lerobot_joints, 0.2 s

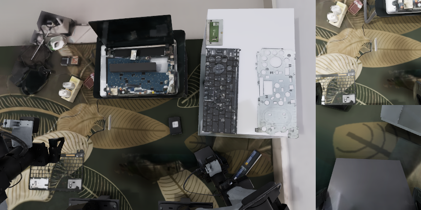R joints -65 138 26 19 -53 -95, 195 -284 20, 71 36 -60, 47 -88 2, 89. L joints 12 78 97 -84 5 12, 279 225 444, 43 -1 -90, -3 -100 -1, 98. Camera 282 -194 1091, 15 12 -98, 0 -99 -12
{"right_j1.pos": -64.9, "right_j2.pos": 138.1, "right_j3.pos": 26.3, "right_j4.pos": 19.0, "right_j5.pos": -52.9, "right_j6.pos": -94.7, "right_grip.pos": 90, "left_j1.pos": 11.9, "left_j2.pos": 78.4, "left_j3.pos": 97.3, "left_j4.pos": -84.0, "left_j5.pos": 5.4, "left_j6.pos": 12.4, "left_grip.pos": 100}

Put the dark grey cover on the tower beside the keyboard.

{"right_j1.pos": -67.5, "right_j2.pos": 118.7, "right_j3.pos": 21.2, "right_j4.pos": 6.7, "right_j5.pos": -55.4, "right_j6.pos": -95.7, "right_grip.pos": 49, "left_j1.pos": 11.9, "left_j2.pos": 78.4, "left_j3.pos": 97.3, "left_j4.pos": -84.0, "left_j5.pos": 5.4, "left_j6.pos": 12.4, "left_grip.pos": 100}
